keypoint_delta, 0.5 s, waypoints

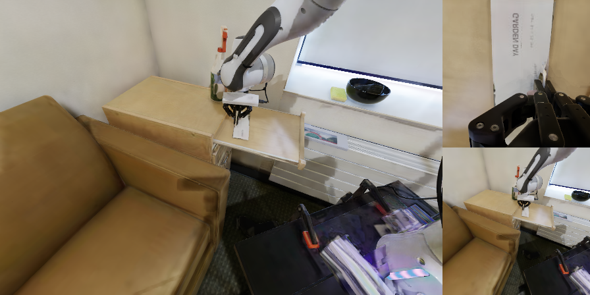R 90 494 686, 1 100 1, -99 1 15, 9. Camera 486, 3 70 72, 100 -4 0

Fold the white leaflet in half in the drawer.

R499496498491499499507499497
